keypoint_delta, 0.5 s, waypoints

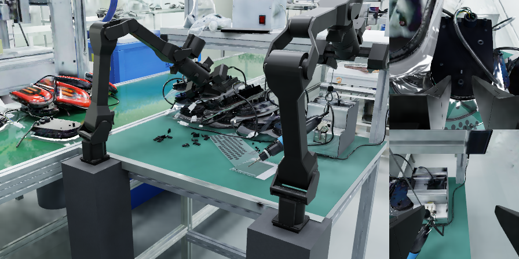R 414 198 1084, 46 62 63, 81 0 -59, 85. L 93 348 1437, 74 60 32, 65 -48 -59, 25. Camera 489, 0 32 95, 100 0 0

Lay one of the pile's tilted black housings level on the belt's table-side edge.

L507506500502498499496502505
